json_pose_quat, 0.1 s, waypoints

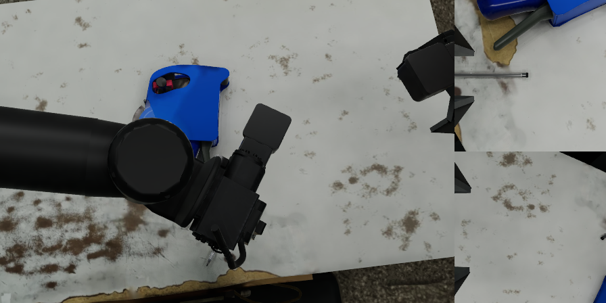R 350 -276 140, -6 20 -98, 95 31 0, 78. L 229 11 71, 1 0 -100, -55 -84 0, 45. Camera 156 22 758, 24 -3 -97, -13 -99 0
{"right": {"position": [0.350, -0.276, 0.140], "rotation": [0.084, -0.582, -0.806, -0.061], "gripper": 0.078}, "left": {"position": [0.229, 0.011, 0.071], "rotation": [0.001, -0.958, 0.287, -0.003], "gripper": 0.045}}

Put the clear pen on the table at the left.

{"right": {"position": [0.351, -0.277, 0.140], "rotation": [0.083, -0.583, -0.806, -0.062]}, "left": {"position": [0.229, 0.011, 0.064], "rotation": [-0.005, -0.958, 0.286, -0.005], "gripper": 0.036}}
